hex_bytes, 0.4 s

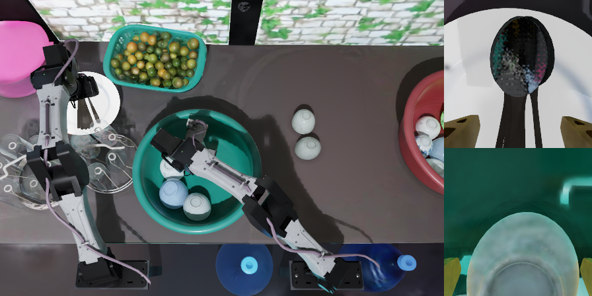R -92 1053 347, 5 90 43, 96 7 -27, 93. L -454 1002 527, -13 93 34, 95 2 31, 62. Camera 1084, 0 95 32, 100 0 0

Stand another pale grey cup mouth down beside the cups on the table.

80F7FC7E08008008000019F37F23B67C7A6B7DE560
